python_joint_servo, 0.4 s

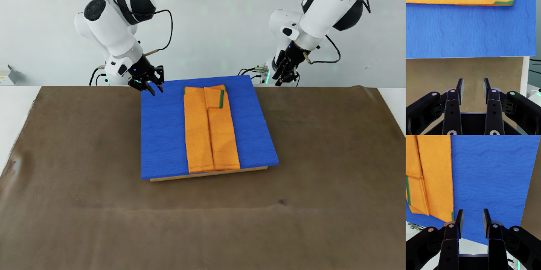R joints 1 -30 19 -145 34 117 -2, 351 -178 190, -5 36 -93, 9 -93 -36, 32. L joints -32 -48 11 -156 -7 116 67, 304 274 196, 2 -27 -96, -100 -9 0, 34. Camera 1036 -40 884, -57 3 -82, 2 100 2
right.servo_j([0.011, -0.519, 0.336, -2.527, 0.594, 2.040, -0.037])
right.gripper.move(0.032)
left.servo_j([-0.552, -0.835, 0.184, -2.727, -0.122, 2.027, 1.177])
left.gripper.move(0.034)

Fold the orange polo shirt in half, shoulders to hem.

right.servo_j([-0.048, -0.687, 0.295, -2.601, 0.444, 1.932, -0.022])
left.servo_j([-0.659, -0.842, 0.093, -2.789, -0.260, 2.146, 1.077])
left.gripper.move(0.033)
